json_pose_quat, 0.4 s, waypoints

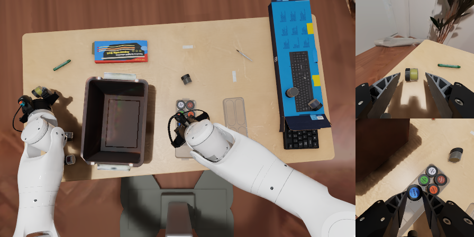R 488 -14 68, 24 23 -94, 69 -72 0, 31. L 606 522 52, 63 50 -59, 62 -79 1, 54. Camera 444 18 875, 9 -1 -100, 0 -100 1
{"right": {"position": [0.488, -0.014, 0.068], "rotation": [0.063, -0.915, -0.366, -0.158], "gripper": 0.031}, "left": {"position": [0.606, 0.522, 0.052], "rotation": [0.145, -0.843, -0.294, -0.427], "gripper": 0.054}}

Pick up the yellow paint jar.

{"right": {"position": [0.491, -0.013, 0.045], "rotation": [0.062, -0.915, -0.366, -0.157], "gripper": 0.000}, "left": {"position": [0.618, 0.535, 0.019], "rotation": [0.149, -0.840, -0.302, -0.426]}}
